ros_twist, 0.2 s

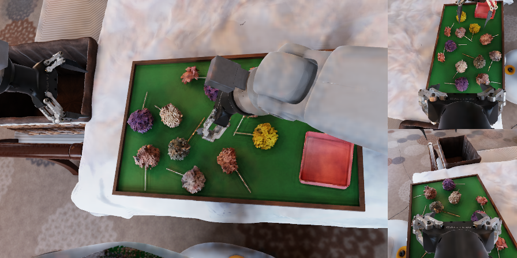R 396 50 238, 6 64 -76, 100 -8 1, 101. L 369 291 315, 22 -33 -92, -95 -29 -12, 101. Camera 177 -186 914, 23 34 -91, 23 -93 -28

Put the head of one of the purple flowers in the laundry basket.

right_twist: {linear: {x: -0.010, y: 0.007, z: -0.006}, angular: {x: 0.00, y: 0.03, z: 0.02}}
right_gripper: {position: 0.101}
left_twist: {linear: {x: 0.000, y: 0.000, z: 0.000}, angular: {x: 0.00, y: 0.00, z: 0.00}}
left_gripper: {position: 0.101}
